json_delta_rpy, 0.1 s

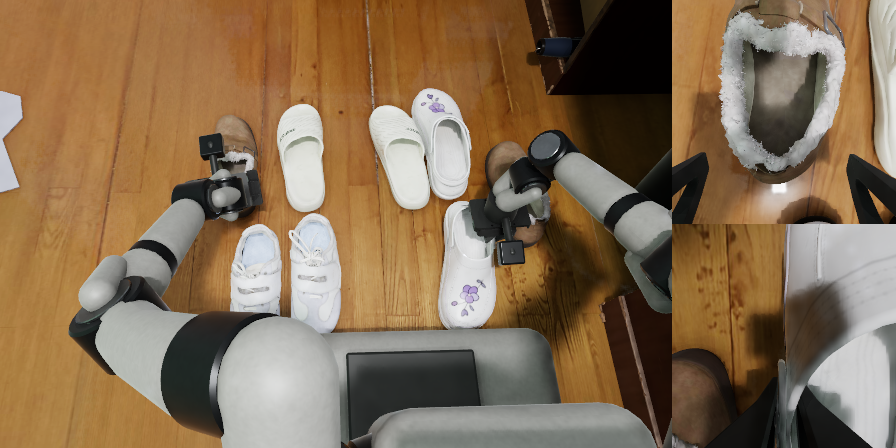R 391 -203 74, -19 -8 -98, -2 100 -7, 11. L 498 318 90, 50 1 -86, 14 -99 7, 89. Camera 50 128 988, 38 -2 -92, -3 -100 1

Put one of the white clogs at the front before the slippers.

{"right": {"position": {"x": -0.2, "y": 0.0, "z": -0.4}, "grip": 0.00}, "left": {"grip": 1.00}}
